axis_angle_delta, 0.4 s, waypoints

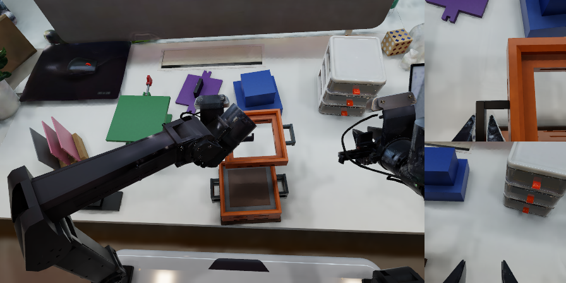R 290 -248 233, 80 17 -58, 20 -98 -1, 29. L 323 66 155, 60 6 -79, 8 -100 -2, 6. Camera -11 -9 742, 48 12 -87, 6 -99 -11

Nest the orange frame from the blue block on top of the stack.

right position: 0.4 -0.5 0.1; rotation: -0.33 -0.30 -0.89 1.7; gripper: 3.0
left position: -9.3 1.0 -0.8; rotation: -0.74 0.55 0.38 1.2; gripper: 0.0
